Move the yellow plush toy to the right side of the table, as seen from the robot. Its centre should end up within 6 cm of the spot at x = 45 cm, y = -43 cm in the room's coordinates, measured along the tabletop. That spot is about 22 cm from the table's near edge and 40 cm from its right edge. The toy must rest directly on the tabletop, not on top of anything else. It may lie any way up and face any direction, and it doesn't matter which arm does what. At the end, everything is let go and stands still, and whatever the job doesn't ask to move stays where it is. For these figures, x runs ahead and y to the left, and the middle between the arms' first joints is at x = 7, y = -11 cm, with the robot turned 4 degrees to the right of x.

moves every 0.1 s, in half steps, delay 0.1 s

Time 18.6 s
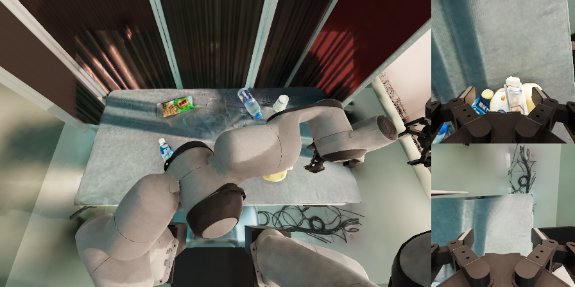C567 R656642298502600499497499400085e568553220 L596683306488599509467504406085e491597265

L489468480491504504500
L489472478491504504500
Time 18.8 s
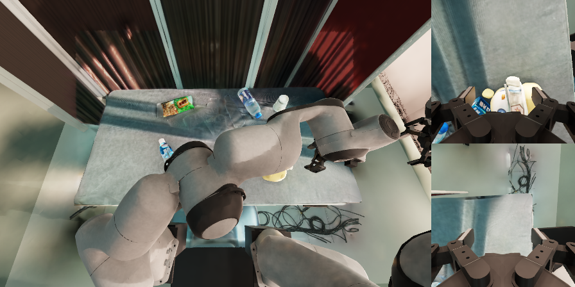C567 R656642298502600499497499400085e568553220 L596682306488599509467504406085e491597265

L487478478491504504500
L487482478491504504500
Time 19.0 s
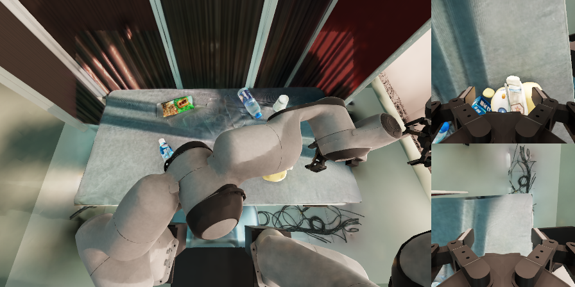C567 R656642298502600499497499400085e568553220 L596681306488599509467504406085e491597265

L487484478491504506500
L485484479491504506500
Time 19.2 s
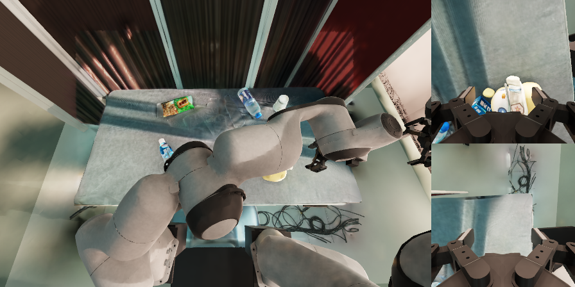C567 R656642298502600499497499400085e568553220 L596681306487599508467503406085e491597265

L490484482493502504500
L493488489
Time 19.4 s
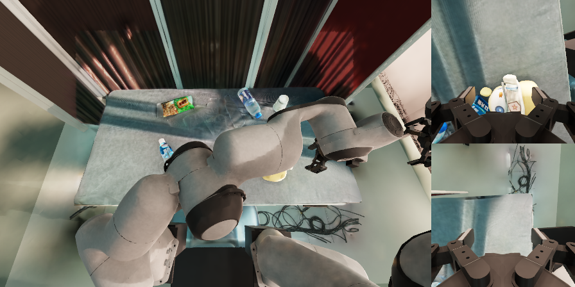C567 R656642298502600499497499400085e568553220 L595680304486599506466501406085e491596265

L495494495
hold
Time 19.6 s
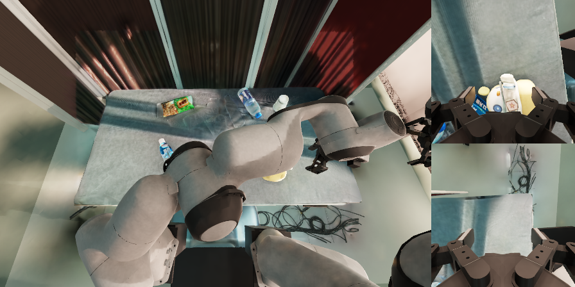C567 R656642298502600499497499400085e568553220 L595679303486599505466500406085e491596264

L498504500
L498504500
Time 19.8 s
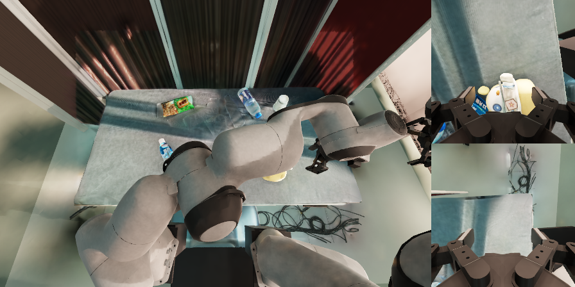C567 R656642298502600499497499400085e568553220 L595679303486599505466499406085e491595264

L498504500
L498504500
L498504500
L498504500
L499504502
L499504502
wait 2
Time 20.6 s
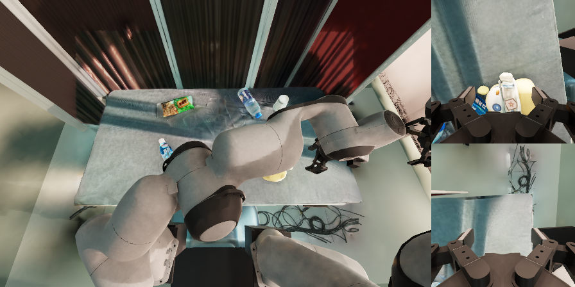C567 R656642298502600499497499400085e568553220 L594679303485599505466499406085e491595264

hold
hold
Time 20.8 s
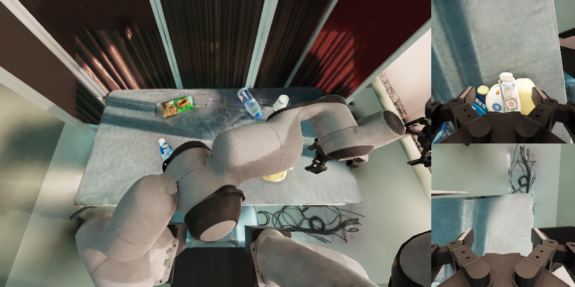C567 R656642298502600499497499400085e568553220 L594679304486599505466499406085e491595265

hold
hold
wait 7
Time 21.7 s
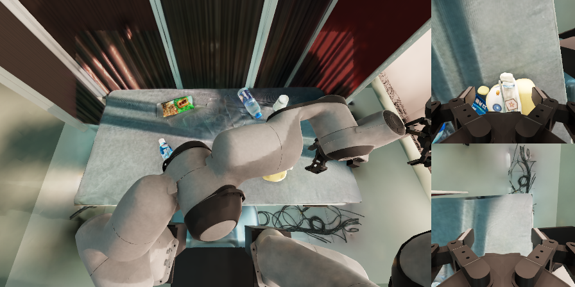C567 R656642298502600499497499400085e568553220 L595679304486599505466500406085e491595265

hold
hold
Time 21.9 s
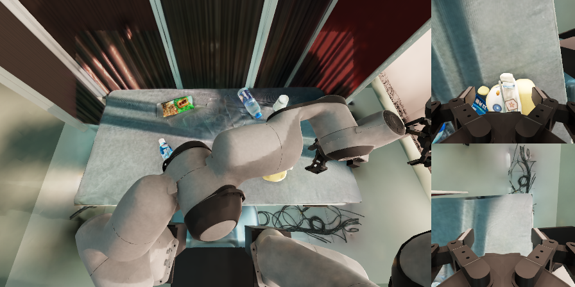C567 R656642298502600499497499400085e568553220 L595679304486599505466500406085e491595265

hold
hold
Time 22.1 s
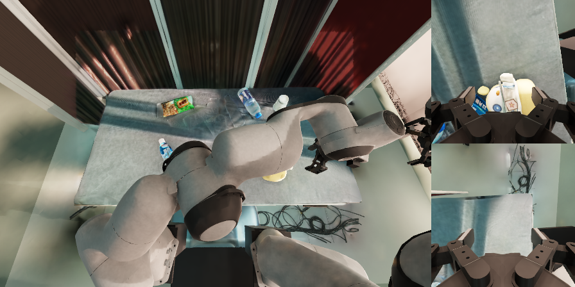C567 R656642298502600499497499400085e568553220 L595679304486599505466500406085e491595265

hold
